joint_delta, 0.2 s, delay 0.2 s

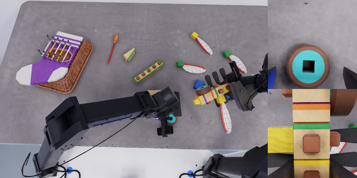R joints -23 83 74 -73 -28 -142, 286 -331 163, 26 39 -88, 79 43 43, 31. L joints -64 121 86 -29 11 22, 202 -151 27, 1 -48 -88, -100 -6 2, 78. Camera -12 -14 824, 39 1 -92, 3 -100 0

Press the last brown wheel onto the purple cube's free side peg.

R500500500500500500484 L498526511519504513496
